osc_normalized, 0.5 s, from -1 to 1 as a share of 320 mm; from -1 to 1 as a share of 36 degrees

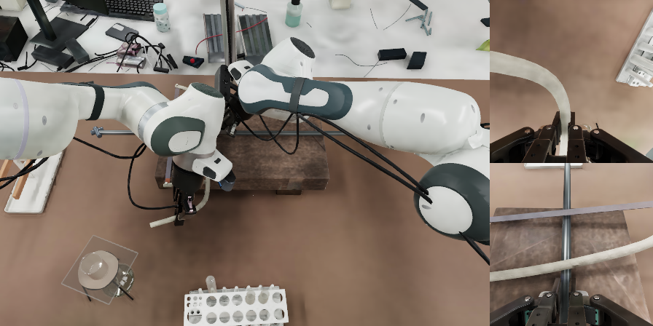R 616 39 149, -1 57 -82, 100 2 0, 14. L 362 119 115, -41 23 -88, -88 -37 30, 12. Camera -11 -29 932, 55 -2 -83, 1 -100 2

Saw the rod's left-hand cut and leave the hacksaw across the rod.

[0.000, 0.000, 0.000, 0.000, 0.000, 0.000, 1.00, 0.001, 0.000, 0.001, 0.000, -0.008, 0.005, 0.46]
